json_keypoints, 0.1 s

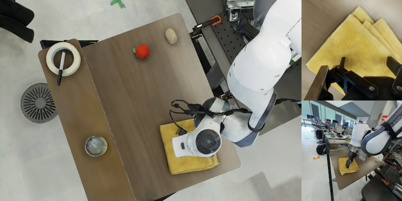R 523 261 18, 0 -1 -100, -56 83 0, 89. Camera 677 220 1402, -5 -12 -99, -93 38 0
{"arm": {"points": [523.6, 261.9, 137.9, 553.7, 216.2, 18.1, 492.7, 306.3, 17.8]}}

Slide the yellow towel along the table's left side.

{"arm": {"points": [526.0, 265.1, 132.7, 555.4, 220.3, 12.5, 494.7, 310.3, 13.0]}}
